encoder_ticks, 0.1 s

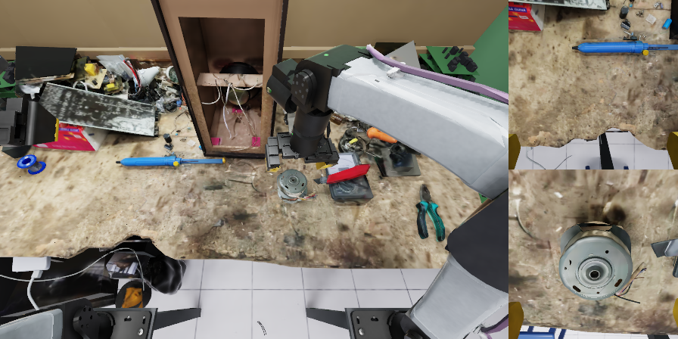R joints 33 113 102 -77 1 29, 323 -107 140, 4 -1 -100, 7 -100 1, 93. L joints 14 78 97 -83 6 12, 276 361 309, 46 1 -89, 2 -100 -1, 93. Camera 52 -8 556, 53 0 -85, 0 -100 0
2420,3337,3210,1168,2065,2376,93,2203,2934,3157,1102,2112,2179,93

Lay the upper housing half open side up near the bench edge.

2426,3357,3197,1174,2053,2387,93,2203,2934,3157,1102,2112,2179,93
